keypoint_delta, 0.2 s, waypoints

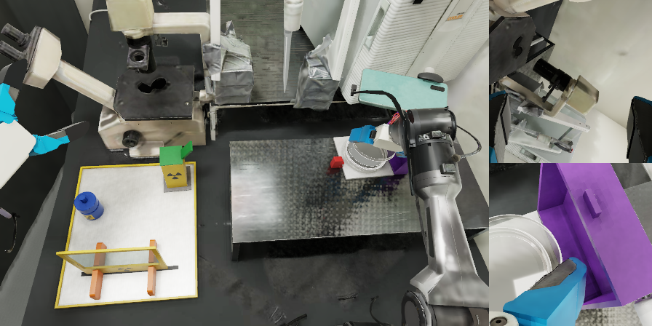R 346 647 447, 21 84 51, 94 -4 -33, 96. L -315 477 417, 23 17 96, -48 -84 26, 125. Camera 856, 5 86 51, 100 -6 0

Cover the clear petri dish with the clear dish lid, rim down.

R502503499506502496497500499 L500500500498496501502504499
